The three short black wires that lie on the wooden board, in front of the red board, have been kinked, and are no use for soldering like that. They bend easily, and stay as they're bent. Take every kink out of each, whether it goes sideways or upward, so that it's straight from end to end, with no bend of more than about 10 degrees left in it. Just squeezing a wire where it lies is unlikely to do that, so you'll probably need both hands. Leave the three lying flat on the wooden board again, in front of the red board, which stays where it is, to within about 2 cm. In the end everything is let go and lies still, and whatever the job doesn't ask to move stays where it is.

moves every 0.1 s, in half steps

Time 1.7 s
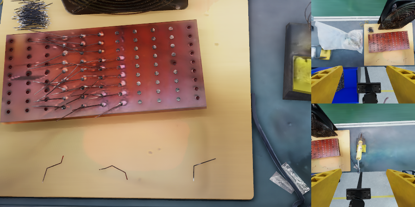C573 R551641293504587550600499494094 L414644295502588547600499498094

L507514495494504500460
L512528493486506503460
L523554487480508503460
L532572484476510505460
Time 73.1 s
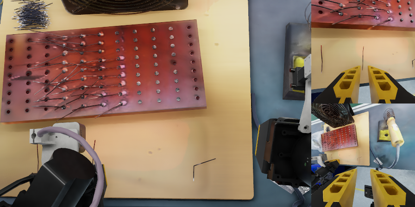C573 R526660285478588542597526497026 L460711285517584552598480499014

hold
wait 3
L502486499
L502474499
L519458499491502503500
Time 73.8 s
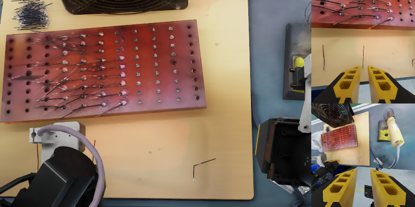C573 R526660285478588542597526497026 L460710284515586549598483500014

L538444499482504504500
L567452503480504503500
L582474497478504504500
L576492491478502504500
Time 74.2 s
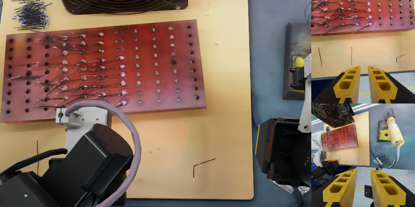C573 R526660285478588542597526497026 L470702285512591539599488497014

L575498489478500504500
L579500490477498502500
L575502489477498502500
L576508487475500503500
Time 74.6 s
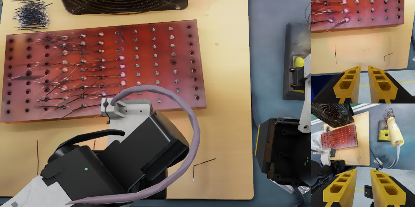C573 R526660285478588542597526497026 L483702284508595529600492498014

L580510486474500505500
L575512485476500505500
L565520487476500505500
L553524487476500505500
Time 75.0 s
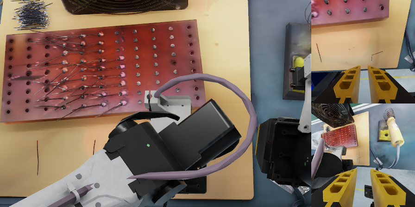C573 R526660285478588542597526497026 L495704284504598518600497497014

L546528485476500505500
L531522485482500502500
L520524484482502502500
L510524486480502503500
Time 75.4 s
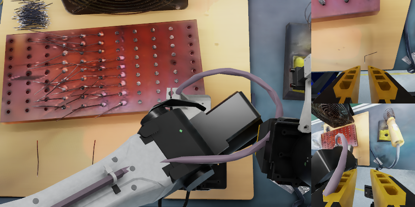C573 R526660285478588542597526497026 L500707284502599510600498497014

L508528486480502503500
L504528488481502505500
L502524489482504504500
L501524491488504502500
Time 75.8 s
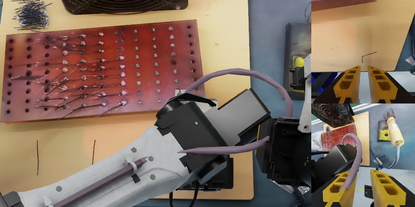C573 R526660285478588542597526497026 L501710282499600503600501496014

L497524492490502502500
L495522493492502501500
L495518493492502501500
L493516494494502500500
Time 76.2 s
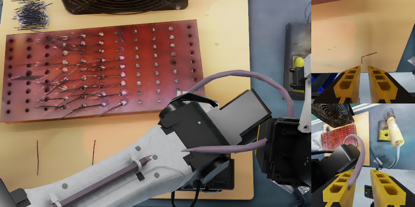C573 R526660285478588542597526497026 L502711282499600502600501496014

L493514494494502500500
L493514494494502500500
L491514493494500502500
L491514493494500502500
L491514493494500502500
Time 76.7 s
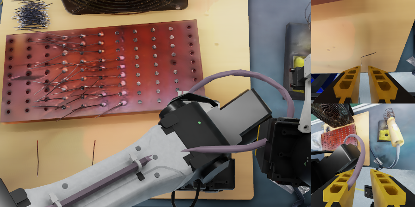C573 R526660285478588542597526497026 L502711282500600502600500496014

L489514493494500502500
L489512493
L492508496
L496504500
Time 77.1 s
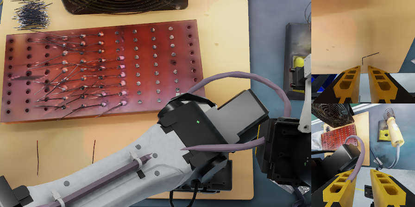C573 R526660285478588542597526497026 L501713281499600499600501495014

hold
hold
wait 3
L500502500
L500504500
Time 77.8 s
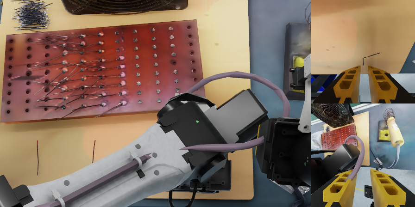C573 R526660285478588542597526497026 L501713281499600499600501496014

L498506501
L498508501
L498508501
L498508501
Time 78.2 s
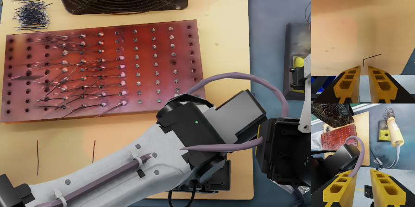C573 R526660285478588542597526497026 L500714281499600499600501496014

L498508501
L498508501
L497508499
L494508496
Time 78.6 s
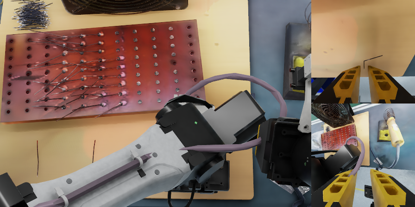C573 R526660285478588542597526497026 L500715282499600499600501496014

L494508496
L494508496
L494508496
L494508496
L494508496
L494506496
L494506496
L494508496
L494506496
L494506496
L494508496
L494508496
L494508496
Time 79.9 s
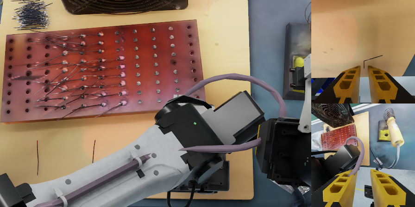C573 R526660285478588542597526497026 L500715282499600500600501496014

L494508496499502503485
L494508496499502503485
L494506496
L494504496
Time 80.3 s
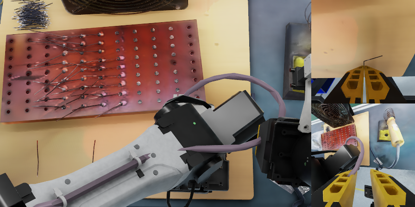C573 R526660285478588542597526497026 L500715282500600500600500495000

L494504496
L495504493
L495498493
L494490496
L496482495
L499472496
L502474499
L511474507504500494500
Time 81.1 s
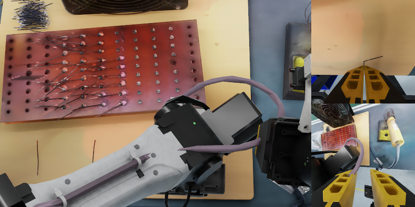C573 R526660285478588542597526497026 L498715280496600497600504495000

L514474508504500492500
L514474508504500494500
L514474510506500493500
L514474510506498493500
L516474509505498492500
L516474509504498492500
L513478506504500494500
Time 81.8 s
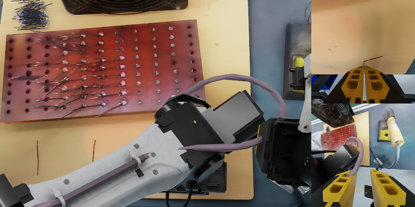C573 R526660285478588542597526497026 L499714281497600498600503495000

L508482505502500495500
L503490501
hold
hold
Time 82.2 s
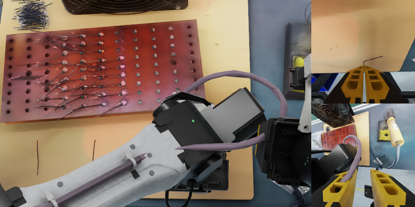C573 R526660285478588542597526497026 L500712281499600499600501495000

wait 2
L500496500509512495500
L501492502517524489500
L493486498522534485500
L481490494524540491500
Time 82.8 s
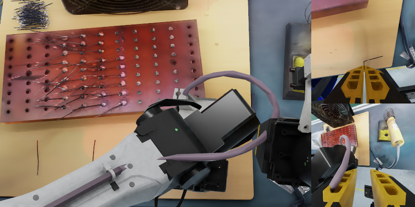C573 R526660285478588542597526497026 L502708283511599508599491486000

L467492497525542493500
L458494501526544495500
R491504499495496508500 L449496502526544495500
R483510500492492518500 L445500507526544497500
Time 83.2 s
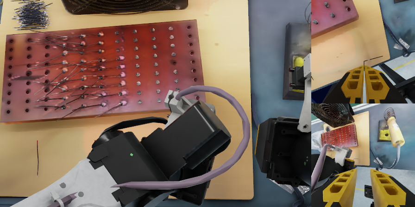C573 R525660285477588541596527497026 L498703283524595520592484465000

R463518499488486526500 L440506509526544497500
R452524496488486530500 L441510507526546495500
R437532496486484533500 L444512504524546495500
R425536498487484535500 L447512500523548494500
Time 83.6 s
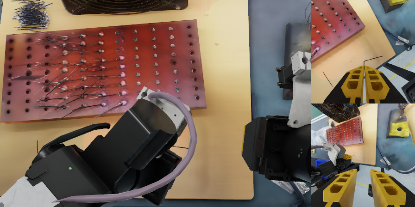C573 R520666286464587534592538501026 L490699287536588531583485446000

R418538496486486537500 L450514497523550494500
R412540494484488538500 L451514495523550494500
R414538491482488537500 L455514493523552492500
R413538489480488537500 L457514492523552492500
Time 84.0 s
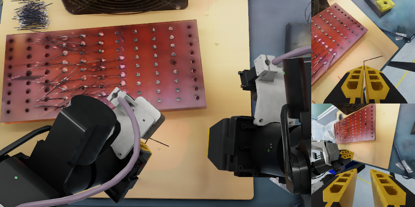C573 R508673287449582526585552506026 L481697290549580536570489429000

R415538489480490537500 L462516490522554490500
R415538489478490538500 L467516486522554490500
R416536486477490536500 L477516483523554487500
R422532484476490534500 L486516480520552486500
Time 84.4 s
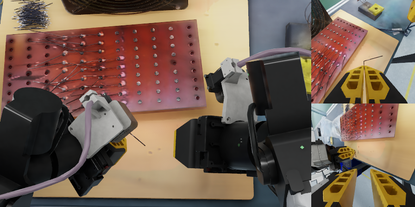C573 R496681288435574518576565508026 L474696292561571536554496416000

R440520482480492527500 L494516477516544490500
R450516484479492525500 L499518475513542489500
R453512488484492525500 L500518477513538489500
R455512487483492523500 L498522477511536490500
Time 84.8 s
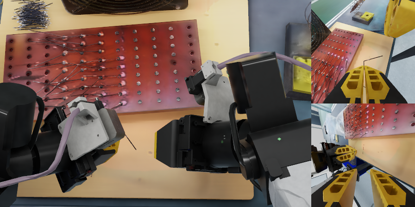C573 R489685288427568511568573507026 L473694293570563532539503408000

R466506483483494519500 L502526476506528493500
R469502486486494520500 L502530476500520496500
R470502488488494519500 L502532478495514498500
R471504485486492520500 L501534480491508499500
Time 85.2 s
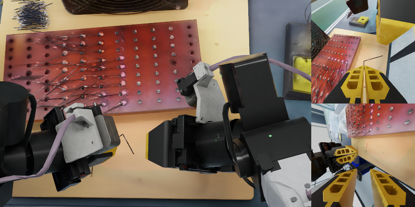C573 R486687287422563508563577506026 L473693292574560530532507405000

R473504484485492518500 L499534481492506501500
R478500487487492516500 L500534483492506501500
R476498487486490520500 L499528485492504501500
R474498488484488527500 L499516492
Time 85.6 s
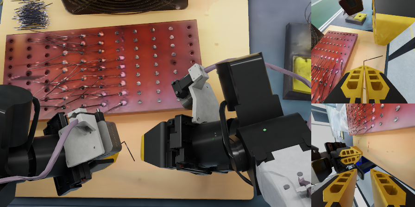C573 R484689287418558502558582503026 L473697290575561526530504405000

R479494489487490524500 L500506496
R485492488492492518500
R490488491496494512500
R493490492497496510500
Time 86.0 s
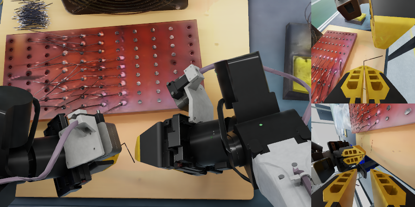C573 R482689286415553498553585502026 L473697290575561525529504404000

R493492494496496508500
R493494494498496507500
R496496495498498505500
R497496497
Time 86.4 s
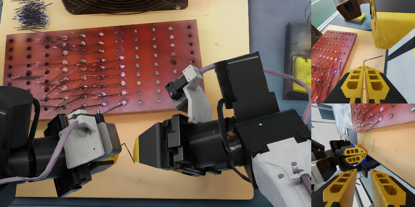C573 R481688285414550497550586501026 L473697290575561525529504404000

hold
hold
hold
hold
R496506500
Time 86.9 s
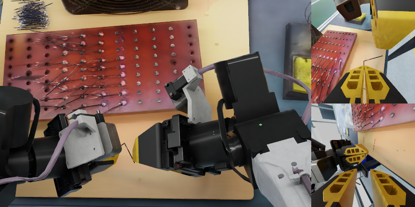C573 R481688286413550497550587502026 L473697290575561525529504404000

R489510500500504500500
R491510499
R489510493494506496500
R488510496496506495500
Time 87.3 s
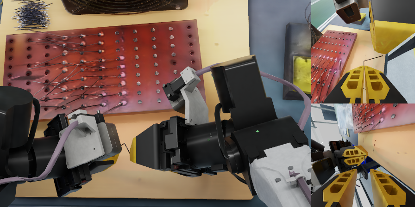C573 R480690286413549498549587503026 L473697290575561525529504404000

R489508498496506495500
R489508498496506495500
R487508499498504494500
R490506497498504494500
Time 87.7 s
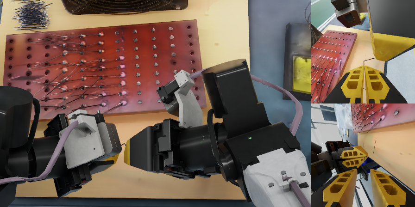C573 R478691285413549499549587502026 L473697290575561525529504404000

R496504500498504494500
hold
hold
hold
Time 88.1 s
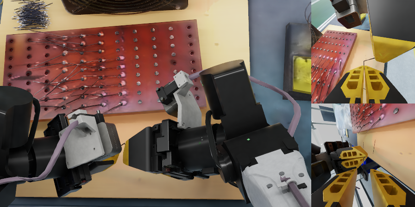C573 R477691285413550499550587501026 L473697290575561525529503404000

R498500501499502498474
R498500501499502498474
R500498500499502498494
hold
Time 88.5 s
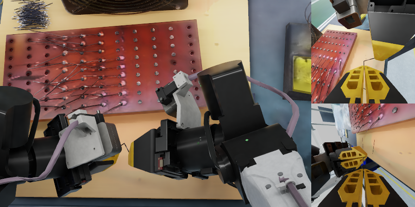C573 R477692285414551499551586499000 L473698290575561525529503405000

hold
hold
hold
hold
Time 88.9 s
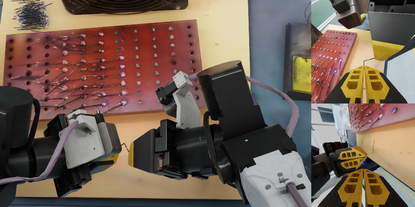C573 R477692285414551499551586499000 L473698290575561525529503405000

hold
hold
R500498500493490498500 L498502501512510504500
R500498500483482495500 L494504502524520508500
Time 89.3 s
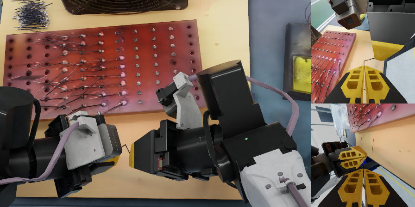C573 R478691284415553496553585496000 L474697289576561524527505404000

R496496506480476497500 L491506505536526512500
R493498511481472501500 L488508509542528515500
R491496512484470504500 L487506511544530516500
R492494514486470507500 L488504513547532517500
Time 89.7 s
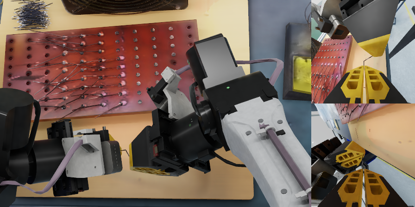C573 R478692283422557475561579488000 L473699288576561523512522403000

R493494515486470507500 L488504513549532516500
R491494516486472509500 L488502513549532516500
R491496516486472509500 L488504513549532516500
R491498516484474510500 L487506511547532517500
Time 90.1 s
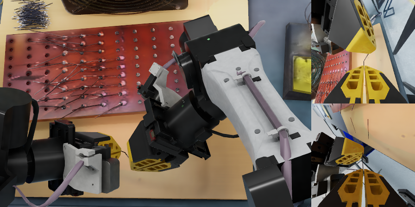C573 R478691283428553455565574484000 L473699288577559523493543410000

R492500518493482511500 L484510514535522515500
R492502520504490511500 L480512516523512511500
R494500517506496511500 L483510513514504508500
R495500515503498509500 L485508512507500506500
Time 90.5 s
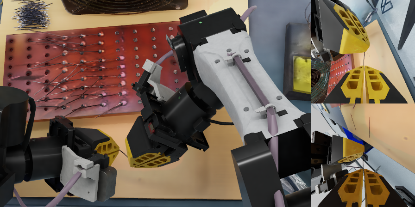C573 R477691284430551451564576487000 L472699289577559523485553416000

R496502512500500506500 L486510509505498507500
R496502512500500506500 L486510509502496506500
R495500510 L488508509502496506500
R496500508 L488508509502496506500
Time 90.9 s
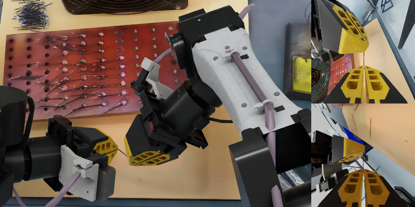C573 R477692285429550450563577488000 L471699290577559524485553417000

R498500505 L492506507
L493506505
L495504504
L495504504
